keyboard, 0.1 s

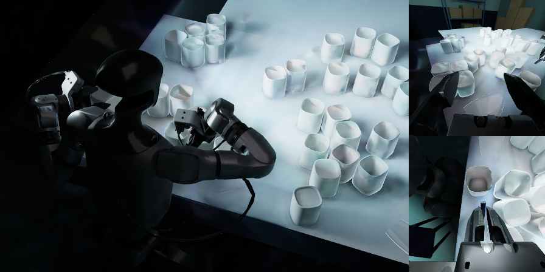R -37 1075 953, -46 88 12, 20 -3 98, 9. L -301 1030 1100, 82 26 51, 54 -4 -84, 80. Camera 1220, 0 74 68, 100 0 0

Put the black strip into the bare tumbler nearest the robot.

R> a5 r2 w1 j1 x9
